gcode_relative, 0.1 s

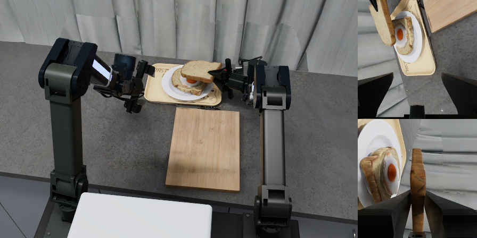R 591 -80 115, 49 85 -18, 9 16 98, 16. L 460 126 152, 66 -31 -68, -62 28 -73, 83. Camera -422 -67 1015, 66 7 -75, 10 -100 0

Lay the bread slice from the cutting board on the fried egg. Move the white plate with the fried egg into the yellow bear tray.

T1 G91 G1 X4.1 Y4.1 Z-1.0 A-0.3 B-0.1 C-0.1 S14.2
T2 G91 G1 X0.0 Y0.0 Z0.0 A0.0 B0.0 C0.0 S83.8
